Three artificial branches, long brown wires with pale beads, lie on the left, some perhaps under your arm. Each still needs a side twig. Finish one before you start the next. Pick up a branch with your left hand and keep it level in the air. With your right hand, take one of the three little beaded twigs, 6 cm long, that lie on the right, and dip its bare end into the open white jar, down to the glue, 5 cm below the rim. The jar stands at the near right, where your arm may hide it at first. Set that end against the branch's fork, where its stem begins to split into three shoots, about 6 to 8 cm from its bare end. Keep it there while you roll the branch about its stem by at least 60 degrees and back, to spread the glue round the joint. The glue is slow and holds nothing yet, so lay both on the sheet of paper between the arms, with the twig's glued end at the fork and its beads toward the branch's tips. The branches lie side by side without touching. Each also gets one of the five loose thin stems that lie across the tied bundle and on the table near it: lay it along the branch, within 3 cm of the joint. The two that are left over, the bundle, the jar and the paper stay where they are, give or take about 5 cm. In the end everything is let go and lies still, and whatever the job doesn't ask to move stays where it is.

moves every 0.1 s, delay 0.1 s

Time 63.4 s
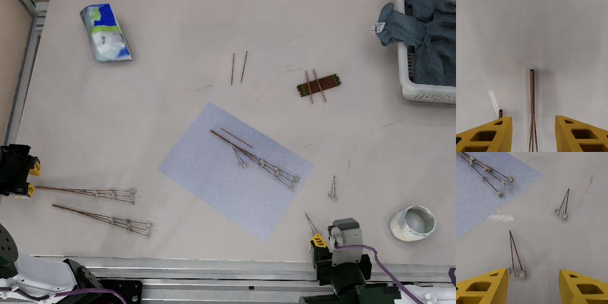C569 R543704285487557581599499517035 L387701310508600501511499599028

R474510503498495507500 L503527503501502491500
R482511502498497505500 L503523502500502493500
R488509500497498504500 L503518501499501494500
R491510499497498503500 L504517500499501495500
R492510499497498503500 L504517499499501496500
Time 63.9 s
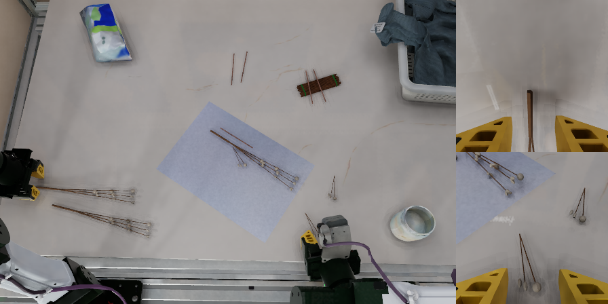C569 R540708287485556582598499519035 L386708311514599501510498599028

R493509499497499503500 L504515499499501496500
R493509498497499503500 L505515498498501496500
R493509498496499503500 L506514497498501496500
R495510498496499502500 L506513496498501495500
R498511498496499501500 L506512496497501495500
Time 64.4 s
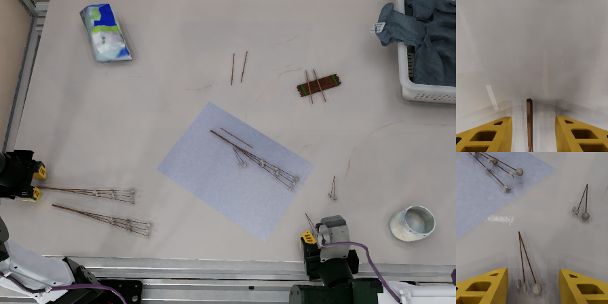C569 R540710288486555582598498518035 L386710311515599501510498600028

R496509497496498501500 L506510497498501495500
R495507497496498501500 L506509498498502496500
R494505497496498502500 L506509498498502496500
R494505497496499502500 L505509498498502496500
R494505497496499502500 L505507498499501496500
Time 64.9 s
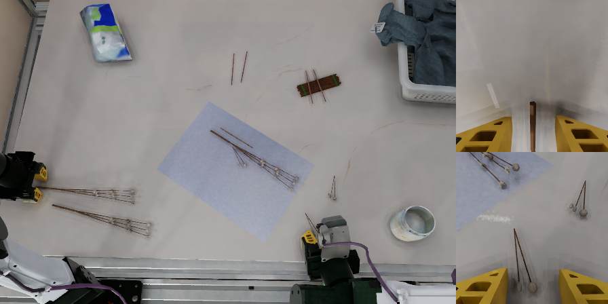C569 R541711288487556582598497518035 L386711310516599499510499600028

R494505497496499502500 L504504499
R494504498497499503500 L503503499
R495502498498499502500 L503503499
R497502499 L503503499
L503503499
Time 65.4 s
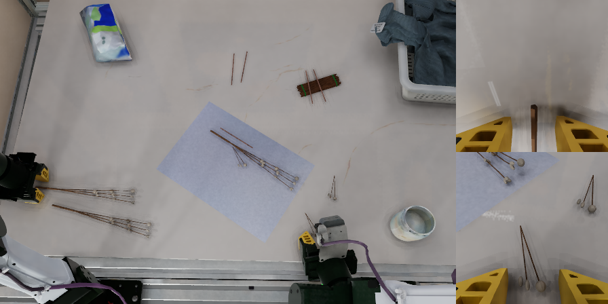C569 R539712287485557580598499519035 L387712310518598499510499599028

L503503499
L503503499
L503503499
L503503499
L503503499
L503503499
L503503499
L503503499
L503503499
R501501499499500500464 L503503499499500499472
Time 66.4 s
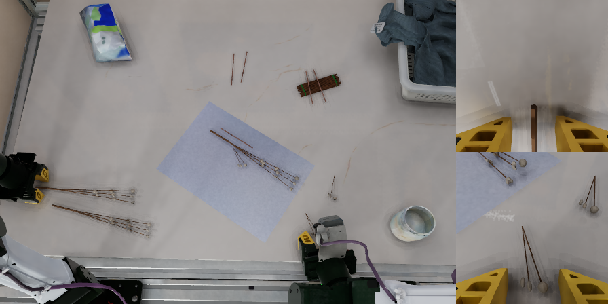C569 R539712287484557580598499519035 L387712310518598499510499599028

R501501499499500500464 L503503499499500499472
R501501499500500500482 L501503501499500500490
R501501499500500500482 L500502500
R501501499499500499482 L500503500
L500503500
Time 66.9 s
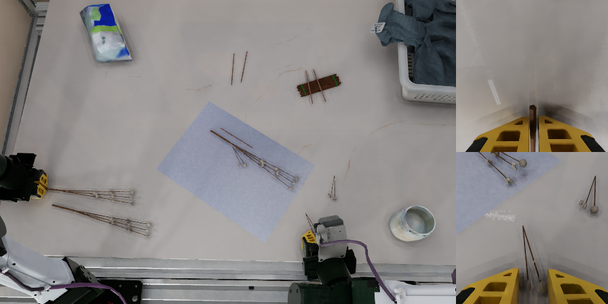C569 R539712287484557580598500519018 L387712310519598499510499599003

R501495499 L500496500
R500488499 L500490500
R509481499499499494490 L505476496497499498498
R516475500500500489490 L511463491495499496498
R517474501502500488490 L511458490494499497498
R515465500500499488490 L515450501498500501498
R514457499497498489490 L522444510501500504498
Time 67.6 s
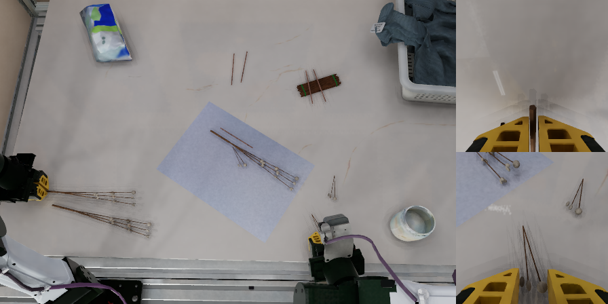C569 R543708286488562577598494521018 L390708307524597494510504599003

R513452497491498493490 L530450519504502506498
R517456496486497494490 L535459522505502506498
R521470496487497492490 L529471516504500505498
R522476495486496492490 L530477514503499504498
R520477495484495494490 L531480513503500504498
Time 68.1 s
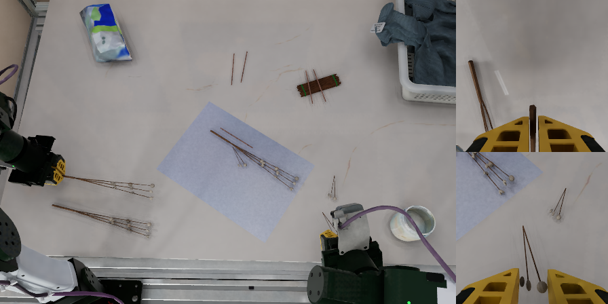C569 R547694284488575565597496522018 L404699314521597494519502598003

R516476496486495497490 L530481512504500504498
R514474498487495500490 L533482513504501504498
R514473498488494500490 L534483513504501504498
R513475500490495501490 L531484512504501504498
R512475500491494501490 L532484514505501503498
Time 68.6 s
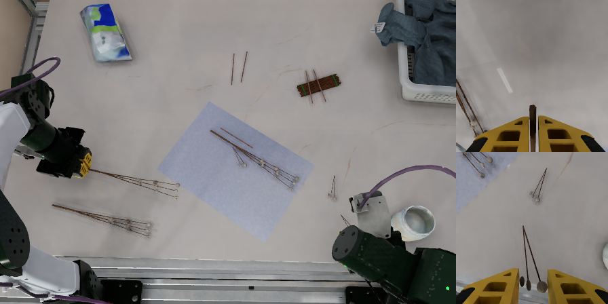C569 R555688283491587548598500518018 L419699318520598491528503596003

R512476500492494501490 L533484516506501503498
R511477501494494501490 L530484517506501503498
R511478501493494500490 L533484519506501503498
R513480501492494499490 L533484522506501503498
R512481502493495499490 L530485523506501503498
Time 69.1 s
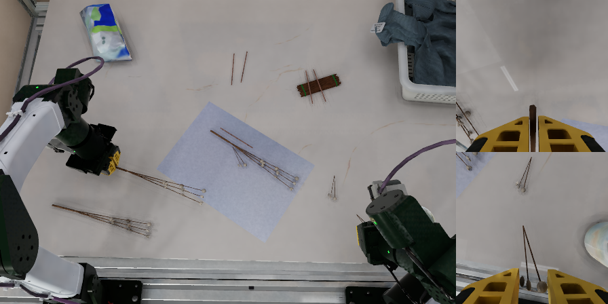C569 R560684283491592537599504516018 L432698319519598489535503594003

R514482502493495499490 L533486524506502502498
R517482501492495498490 L534486523505502502498
R517483502493496498490 L532486522506502502498
R520485502491496497490 L534485522505502502498
R523487502489496497490 L536486521505502501498
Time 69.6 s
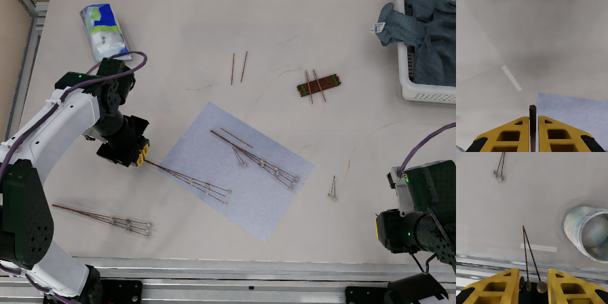C569 R568681284494597522599504510018 L448699323517598488544503590003

R522487502490497497490 L532485520505502501498
R524488503489498496490 L535485518504503501498
R524489502489498496490 L534485518504503501498
R525489502490499496490 L532485517504502502498
R523492503491499496490 L528485513503502502498
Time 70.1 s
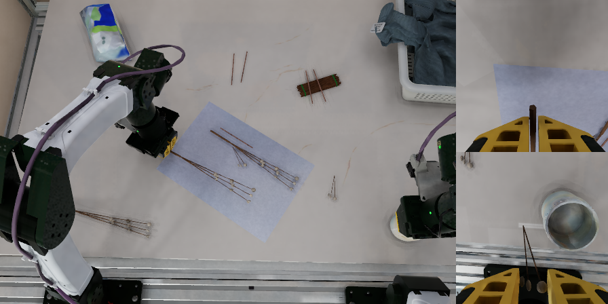C569 R578680285496600502600504503018 L462699329517598489552501586003

R520493502493499496490 L522485510502501502498
R519493502494499495490 L518485510502501502498
R518492501495499495490 L514485507
R515492501497499495490 L510485505
R514492500498499495490 L508485505502499502498
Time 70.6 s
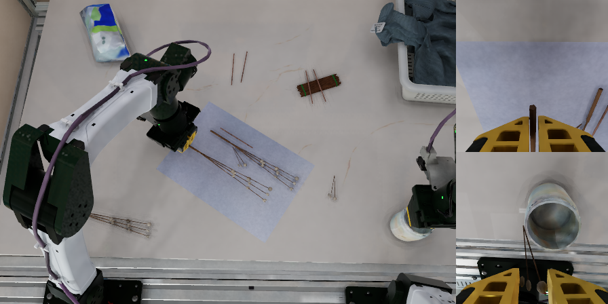C569 R582681286495600492600505500018 L470699331517598489555500583003

R512492500498499495490 L508485506503499502498
R512493501498500495490 L509485506503500501498
R512493501498500495490 L509485506503500501498
R513493501498501495490 L509485507503500501498
R512492501499500495490 L507485506503500501498
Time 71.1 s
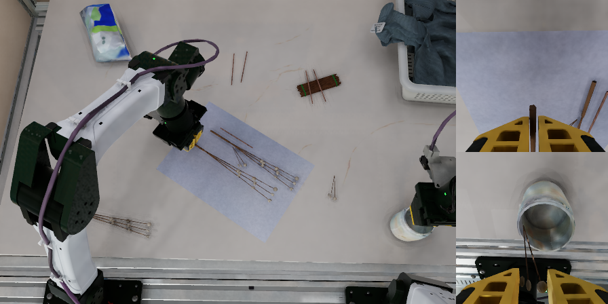C569 R584683286494599488600505497018 L473699332517598489557500582003

R510491501499499495490 L505485505503499502498
R509491501500499495490 L503485503503499502498
R509490501501498495490 L502484504503498502498
R508491500501498495490 L501485504502498502498
R508490500501498495490 L500485504503498502498
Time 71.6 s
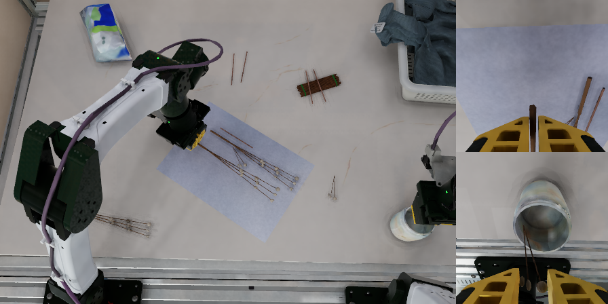C569 R585683286495599487600505497018 L474699333517598489558499582003

R507492499500499496490 L500487503502499502498
R505495498 L498493500
R502498497 L497494500
R501499498 L497497501
L498497501
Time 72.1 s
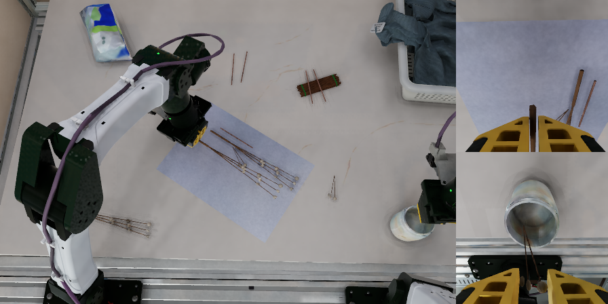C569 R587681286499599487600501498018 L475696333516598490557500582003

L499497502
L500497502
L501497502
L501498501
L501498501
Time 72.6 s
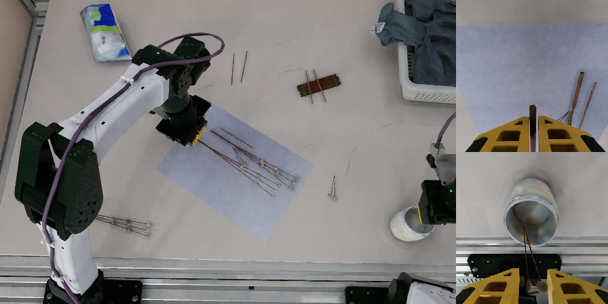C569 R587681286499599487600501498018 L474696333515598490557500582003

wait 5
R500508506501501500490
R501516511502502499490
R501525512500502499490
R500532509497502499490
R500533506495502500490
R500529505496502499490
R499524504497502499490
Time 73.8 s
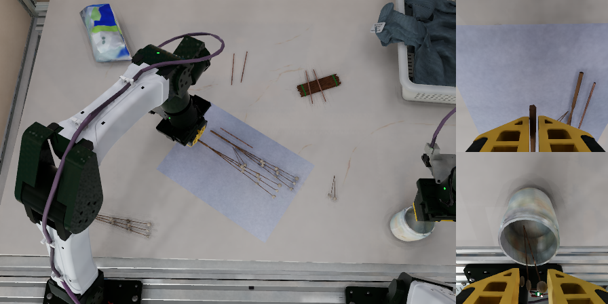C569 R588687289499599485600501497018 L474696333515598490557499582003

R498522501496502499490
R498520499495501499490
R497519498495501500490
R497519495495501500490
R496518493494500500490
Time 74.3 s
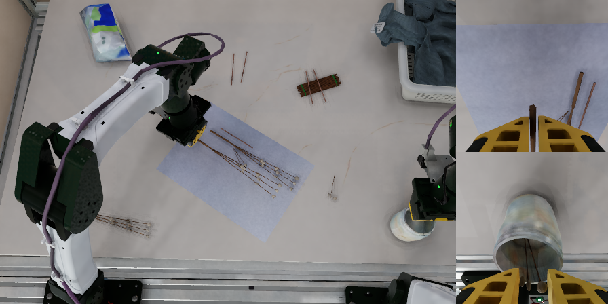C569 R588691289498598482600501496018 L474696333515598490557499582003

R496516493494500500490
R497514495495500500490
R497512496496501499490
R497511496497501499490
R497511496497501499490
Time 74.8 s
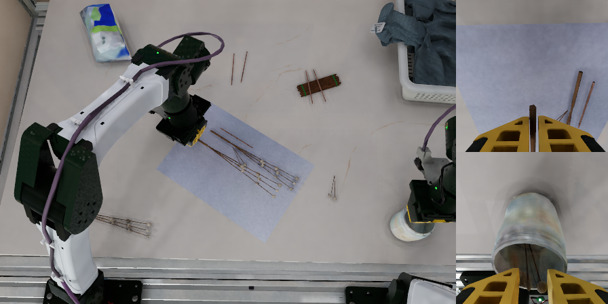C569 R587693288498598480600502497018 L475696333515598491557499582003

R498511496497501499490
R499508497
R500505499
hold
hold
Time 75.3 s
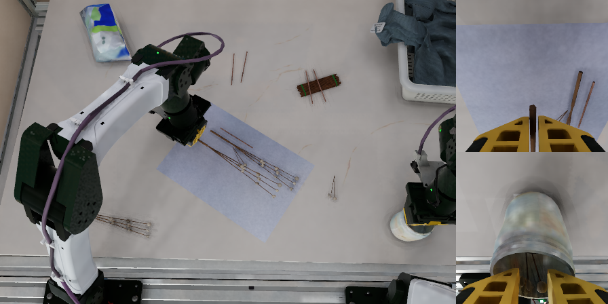C569 R587695287498597478600501496018 L475696333515598491557499582003

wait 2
R499493495501499501490
R498485492502498502490
R498473489506498502490
R497461487509498503490
R496450491515501502490
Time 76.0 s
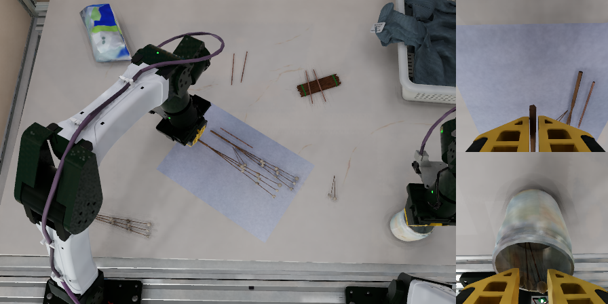C569 R586693286499598481600500496018 L475696333515598491557499582003

R496443498520505502490
R482453506521506502490
R469465512520506503490
R462477514517506504490
R459483517515505505490
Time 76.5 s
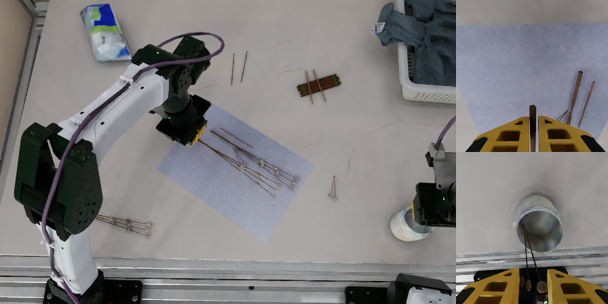C569 R582678288503600504600497495018 L475696333515598491557499582003

R458486521515505505490
R460487523515503505490
R460487524516503505490
R460488525516503505490
R457488525515501505490
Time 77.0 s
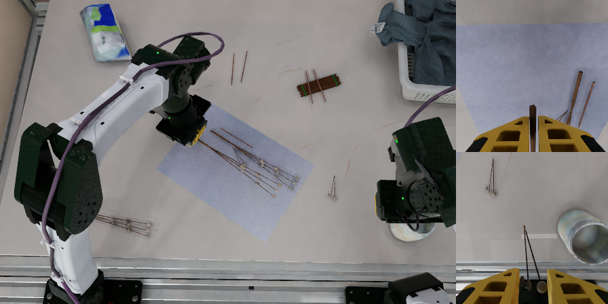C569 R564677292499599516600501500018 L475696333515598491557499582003

R468489523513502504490
R467488523513502504490
R463486524514500505490
R454486524514498506490
R461484523513499506490
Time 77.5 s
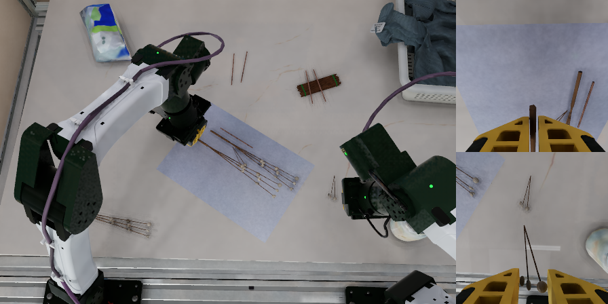C569 R551679296498597523600500506018 L475696334515598491557499582003

R460483524514499506490
R458483524514498506490
R451483524514496507490
R460483522512498507490
R459482522513498507490
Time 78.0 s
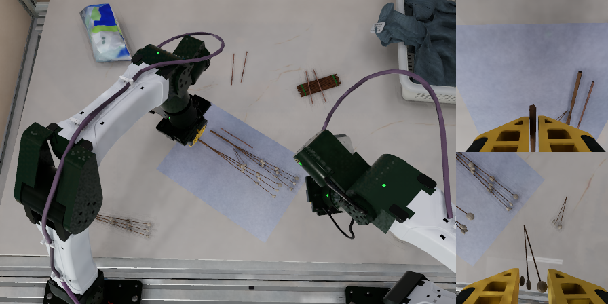C569 R538679300496596529599500512018 L475696334515598491557499582003

R456482522513498507490
R448483522514496507490
R458483520512498507490
R458482521512498507490
R456480523513498508490
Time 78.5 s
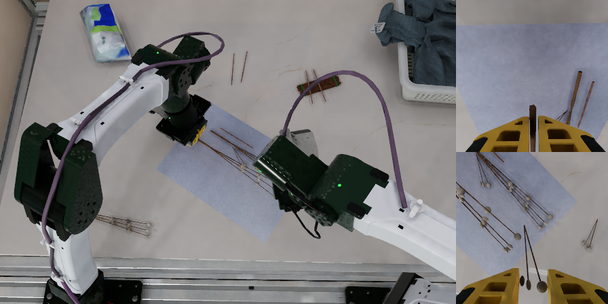C569 R523679304494593537598499519018 L475696334515598491557499582003

R448480524514496508490
R455482521512497508490
R455482522513498509490
R453482524515498510490
R446482525517497511490
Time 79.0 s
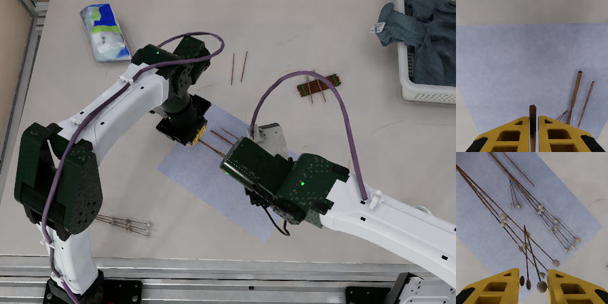C569 R511680309490589544597499524018 L475696334515598491557499582003

R452482523515498511490
R455487523517498511490
R458490522517498511490
R459494521518498511490
R466497518515498509490
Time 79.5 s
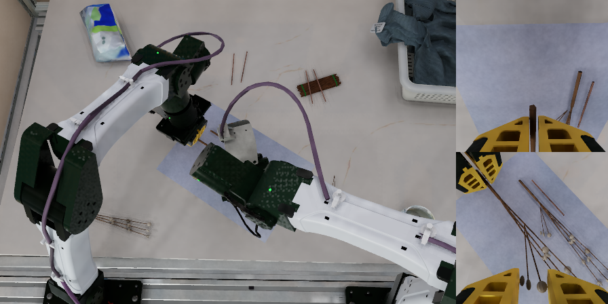C569 R497681314483582555596502527018 L475696334515598491557499582003

R478502513511498505490
R486501509508498503490
R491501506506498502490
R493501505505498501490
R494502504505498500490
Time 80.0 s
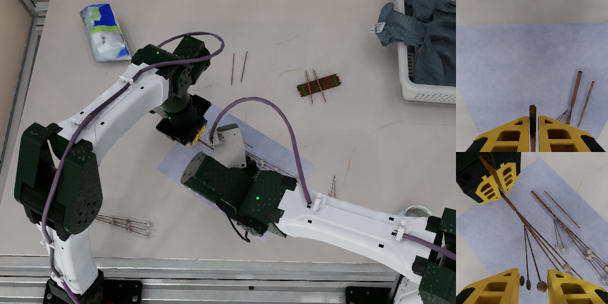C569 R492685315480577560596503528018 L475696334515598491557499582003

R494502504504498500490
R494503503504498500490
R494502504504498500490
R494500505504498500490
R493497505504498501490
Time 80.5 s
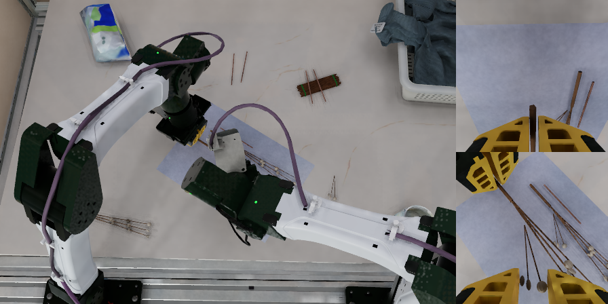C569 R493689314482578560596501529018 L475696334515598491557499582003

R493495506504498501490
R493494506504498501490
R494494506504498501490
R494494506504498501490
R494495505504499501490
R495496504
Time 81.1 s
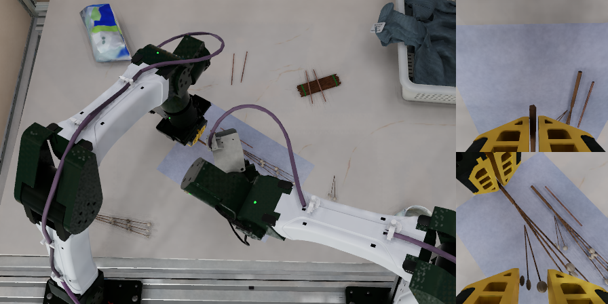C569 R492688315481577561595500530018 L475696334515598491557499582003

R497497502
R498497501
R498497500
R499497500
R499498500
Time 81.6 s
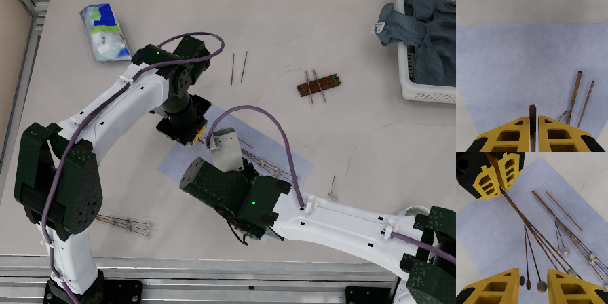C569 R491688316480576563595500530018 L475696334515598491557499582003

R499498500
R499498500
R499498500
R499498500
R499498501
R499498501
R499498501
R499498501
R498500504499499501490
R496503508499498500490
R495505510499498501490
R493508509498497501490
R496510507498498501490
R498510505497498500490
R499508503497498500490
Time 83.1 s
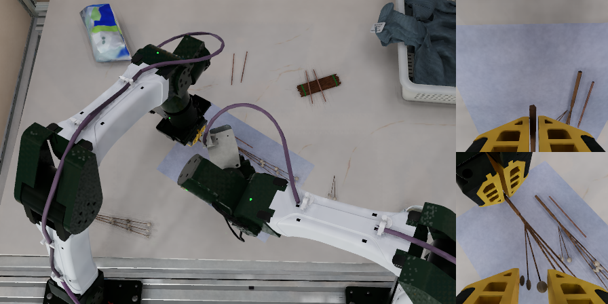C569 R489689318479575563595499532018 L475696334515598491557499582003

R501508502497499500490
R501507502
R501507502
R501507501 L499500500501500499498
R501507501 L500500500502500499498
R501507501 L503499506508500495498
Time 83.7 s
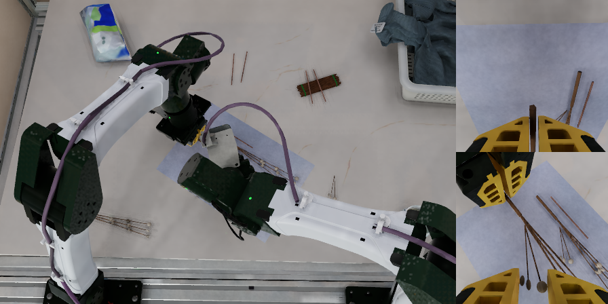C569 R489689318479575562595500532018 L475695334516598491557498582003

R501506500 L506499511513500492498
R501504499 L506499512516500490498
R501503499 L507498514518500488498
R501502499 L507498513519500487498
R502502499 L507497512520501486498
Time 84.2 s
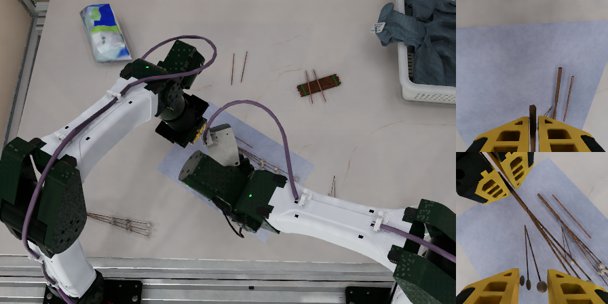C569 R489690318478576561595501532018 L476694335524597506556481581003

R502502499 L507496511521501486498
R502502499 L506494512522501485498
R502502499 L505493513522501485498
R502502499 L505492514523501485498
R502502500 L505491515523501485498
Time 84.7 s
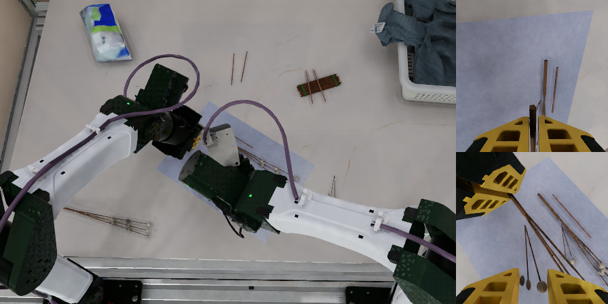C569 R489691318478576561595501532018 L476694334540588528550454573003

L505490514524501485498
L505488514525501485498
L504486514525501485498
L504483515526501484498
L504481515527501484498
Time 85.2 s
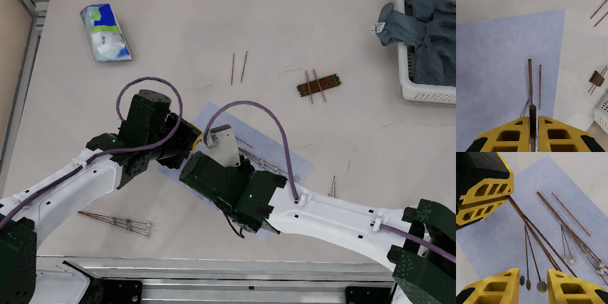C569 R490691318479577561595501532018 L476695333551575543543435562003

L504479514527501483498
L505477513528501483498
L504475512528501483498
L503474510528501483498
L501477508526500484498
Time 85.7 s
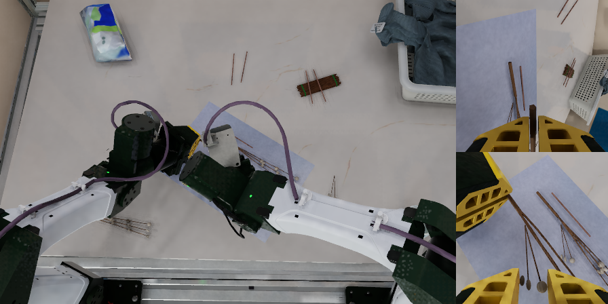C569 R490691318479577561595500533018 L476694333561554558532416544003

L500483506523500486498
L499493504517500489498
L499497503512500492498
L499496502510500493498
L498497501507501495498
